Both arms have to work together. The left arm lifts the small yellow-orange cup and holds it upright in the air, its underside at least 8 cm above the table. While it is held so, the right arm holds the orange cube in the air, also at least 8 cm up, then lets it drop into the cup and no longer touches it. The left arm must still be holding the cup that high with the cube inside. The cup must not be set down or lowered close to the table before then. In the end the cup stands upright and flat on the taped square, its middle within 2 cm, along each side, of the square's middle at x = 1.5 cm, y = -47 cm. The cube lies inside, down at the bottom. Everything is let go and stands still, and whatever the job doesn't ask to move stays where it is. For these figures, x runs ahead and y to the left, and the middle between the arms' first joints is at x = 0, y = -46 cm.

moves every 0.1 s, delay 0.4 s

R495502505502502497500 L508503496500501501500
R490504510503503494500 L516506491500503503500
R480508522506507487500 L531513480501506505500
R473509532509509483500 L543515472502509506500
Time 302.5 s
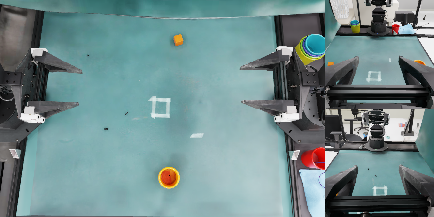C577 R539627290400503500500498600068 L452628290599514499500499400067

R469515539510509479500 L549522464501510506500
R467518543510508477500 L550527461501510506500
R468523547508506474500 L546532458502511505500
R469526549506504474500 L542535458502510505500
R472531551500502474500 L536539457501510504500
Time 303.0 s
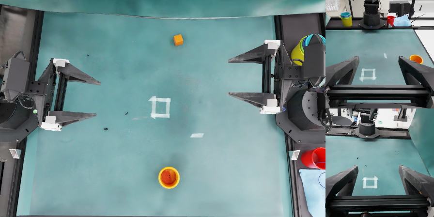C577 R532633298403521509507490599068 L462636284597523493493499400067

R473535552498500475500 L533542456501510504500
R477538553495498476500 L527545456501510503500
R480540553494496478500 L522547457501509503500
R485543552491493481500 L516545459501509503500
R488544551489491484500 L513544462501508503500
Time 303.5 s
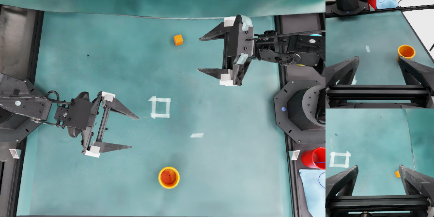C577 R519649319422559518504475597068 L480656267591536480479500402067

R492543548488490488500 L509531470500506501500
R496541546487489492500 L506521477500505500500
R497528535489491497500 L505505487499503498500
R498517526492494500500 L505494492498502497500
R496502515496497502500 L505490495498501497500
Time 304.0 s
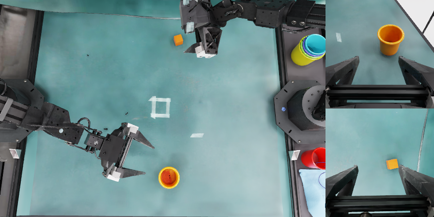C577 R512673342446584502485488598068 L487681251584545471467500406067

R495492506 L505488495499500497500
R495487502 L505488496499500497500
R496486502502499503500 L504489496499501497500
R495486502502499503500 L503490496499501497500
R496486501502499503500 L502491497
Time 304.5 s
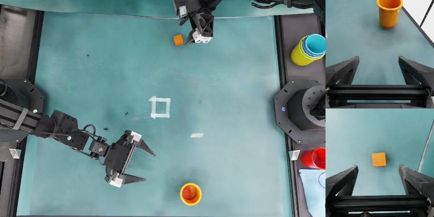C577 R513688354454587484475504597068 L487687248582547468464500407067

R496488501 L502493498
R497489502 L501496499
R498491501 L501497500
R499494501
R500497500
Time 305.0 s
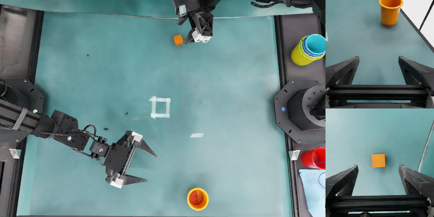C577 R513687354453587484474504597068 L488685247583545468464500407067

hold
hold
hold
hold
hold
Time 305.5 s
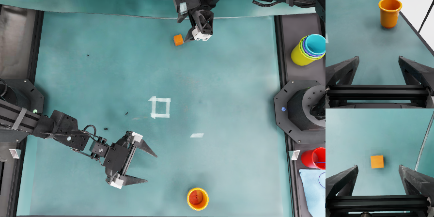C577 R512684355452586485474503597068 L488684247584544467464500407067

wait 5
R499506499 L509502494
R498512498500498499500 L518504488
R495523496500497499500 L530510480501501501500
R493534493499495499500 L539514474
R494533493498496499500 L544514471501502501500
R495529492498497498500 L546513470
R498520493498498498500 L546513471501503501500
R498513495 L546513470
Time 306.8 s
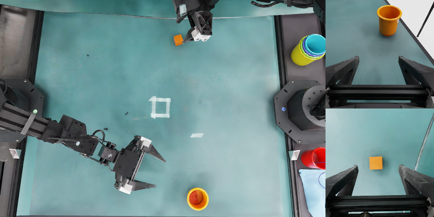C577 R511687355451586485472501596068 L496684242584543467464499407067

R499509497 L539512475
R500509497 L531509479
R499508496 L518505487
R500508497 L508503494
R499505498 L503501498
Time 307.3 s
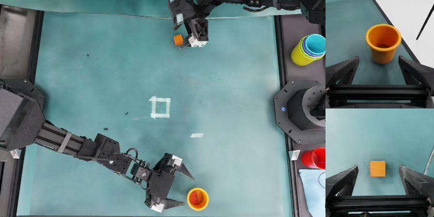C577 R510694353452586483469502595068 L517689230582544465461500408067

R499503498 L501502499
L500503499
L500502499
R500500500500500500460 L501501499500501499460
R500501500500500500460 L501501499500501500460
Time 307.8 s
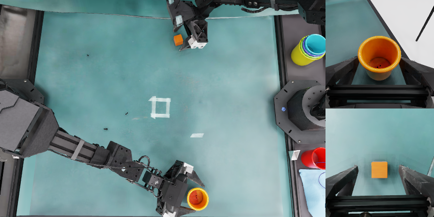C577 R510695353453586482468503595068 L523690226582545464461499408067

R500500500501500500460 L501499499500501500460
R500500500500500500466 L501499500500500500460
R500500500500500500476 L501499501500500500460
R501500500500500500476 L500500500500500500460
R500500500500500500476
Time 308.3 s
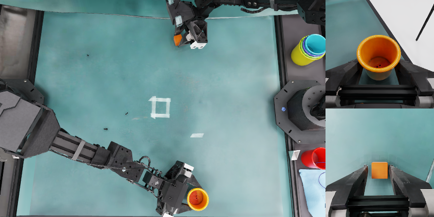C577 R509696353453586482468503595029 L523691225582545464460500409047

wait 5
L499491504500499500490
L497482508500497500490
R500490499 L493468520500494499490
R500481498 L489458530500492499490
R498459496500501500490 L485461544499491500490
R496438496502502501490 L482468554499489500490
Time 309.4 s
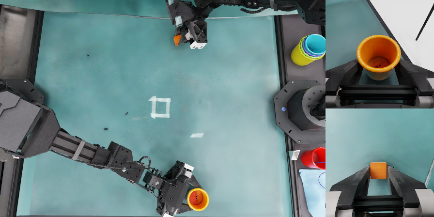C577 R509696353453586482468503595025 L523690225582545464460500408047

R495425495502502502490 L481478561500489500490
R496420494502502502490 L479482561500489500490
R496420489502502502490 L479484560500490500490
R495421484502503502490 L478485560500490500490
R490435466502506502490 L478487560501490500490
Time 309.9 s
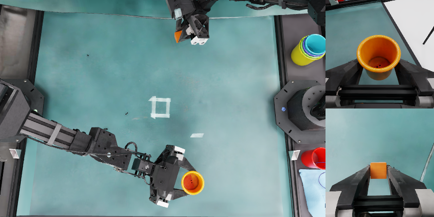C577 R509684351454587481470505595025 L517676240586545474471500404047

R486448451502508502490 L478487560501490500490
R483466438502509502490 L477488559500490500490
R483482432502510501490 L476490559500490501490
R484493430502510501490 L476490558500490501490
R484496431502510501490 L477490557501490501490
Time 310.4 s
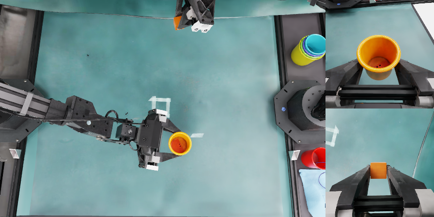C577 R506654342453587485478505597025 L509669265589544487486500401047

R485497435502510501490 L480494546501492501490
R485497438502510501490 L484497535500494501490
R489497454502507501490 L489502519500497501490
R492496468502505502490 L493505509
R493496488502503502490 L495506503
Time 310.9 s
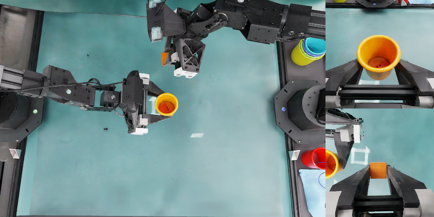C577 R498649311451587493495505600025 L501662289590543501501500400047

R495496498502502502490 L496505502
R496497503 L497504502
R496497504 L496505502
R496497503 L497503502
R496498503 L498503502
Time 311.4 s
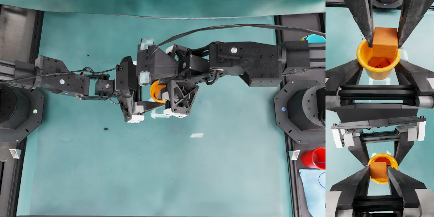C577 R495649293451587498503504600025 L498661296590543504504500400047

R498499503 L499502501
R498499502
hold
hold
hold
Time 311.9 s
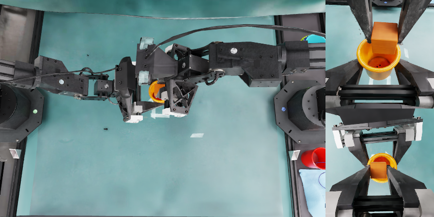C577 R494648294450587500504503600025 L497662296590544504505500400047

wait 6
R502503503
R503506505
R503505505
R503505503
R504503500500499499540
R504502499500499499540
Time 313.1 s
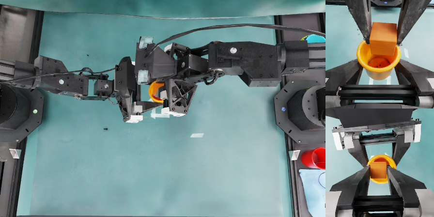C577 R493648294450586500504502600025 L497662296590544504505500400047

R504504500500499499536
R504503500500499499516
R504502500
R503503500
R503501501
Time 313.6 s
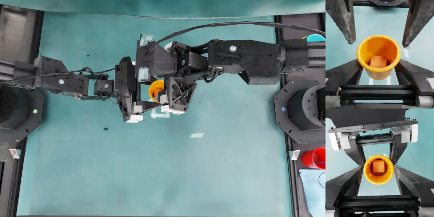C577 R493648295449586500505502600058 L497662296590544504505500400047

R502500500
hold
hold
hold
hold
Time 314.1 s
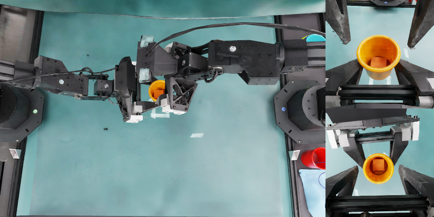C577 R494650295450587500504502600067 L497662296590544504505500400047

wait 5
R508494500
R516487500
R536481499 L500509501
R552479499 L500519501
R562482498 L500534500
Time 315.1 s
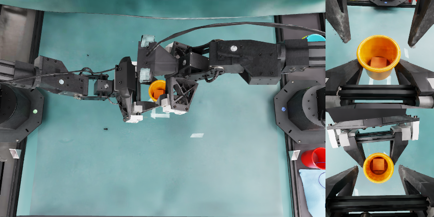C577 R495649295450587500504502600067 L497662296590544504505500400047

R565488498 L499544499
R552494498 L499549499
R538498499 L498549499
R519503500 L498539499
R507504500 L498528498
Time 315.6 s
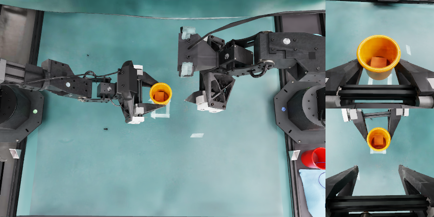C577 R514640294449586500504502600067 L498670296590544504505499400047

R501506500 L498519498
R499506500 L498514498
R498505500 L499508498
R498505500 L499503499
R498505500 L499501498
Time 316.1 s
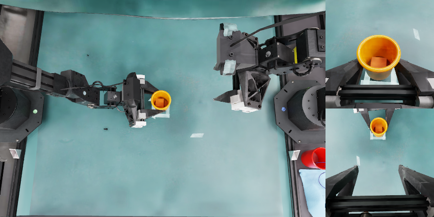C577 R527637294448586500504502600067 L498687297590544505505499400047

R498504500 L499500498
R499502501
L499498499
L499500498
hold
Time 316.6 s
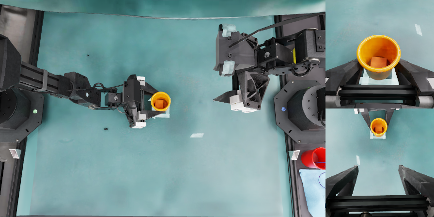C577 R527638294449586500504502600067 L497690297590544504505499400047

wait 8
L501498500
hold
hold
hold
hold
hold
hold
L500500500500500501521
L500499501500500500521
L500500500500500500518
hold
L491496501
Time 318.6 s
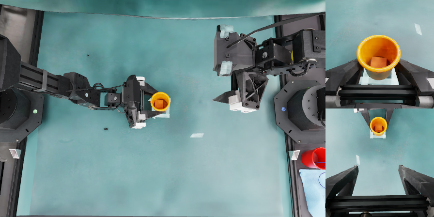C577 R527639294450587500504502600067 L497690296590544505505500400048

L482492500
L464481499
L450473498
L446464499
L447461499
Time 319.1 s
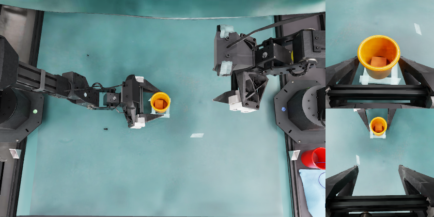C577 R527639294450587500504502600067 L496689296590544505505500400066

L459469499
L470479499
L483493500
L492501500
L497506501
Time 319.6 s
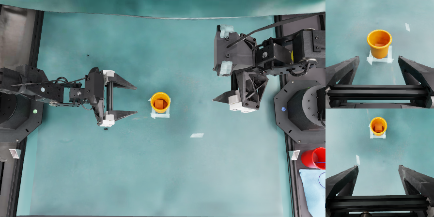C577 R527639294450587500504502600067 L476673296590542505505500400066

L499507501
L499507501
L499506501
L499506501
L499505500
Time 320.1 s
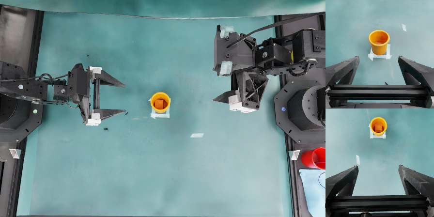C577 R527639294450587500504502600067 L470668295590542504504501400066

L500502500
hold
L499502501
hold
hold
hold
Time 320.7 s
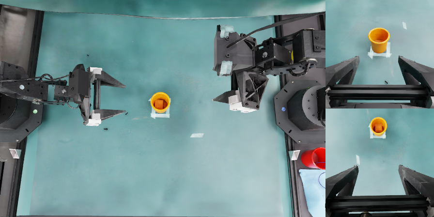C577 R527639294450587500504502600067 L470670295590544504505500400066

hold
hold
hold
hold
hold
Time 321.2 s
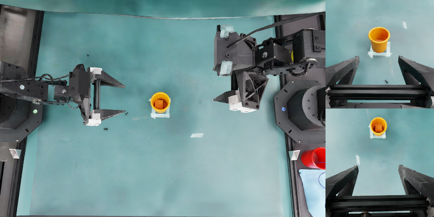C577 R527639294450587500504502600067 L470670295590544504505500400066

hold
hold
hold
hold
hold
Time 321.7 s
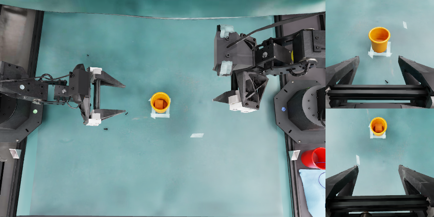C577 R527639294450587500504502600067 L470670295590544504505500400066

hold
hold
hold
hold
hold
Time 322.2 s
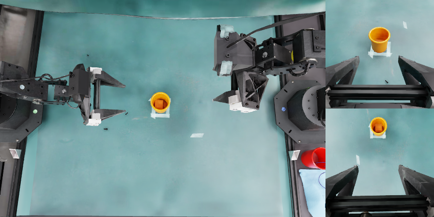C577 R527639294450587500504502600067 L470670295590544504505500400066

done
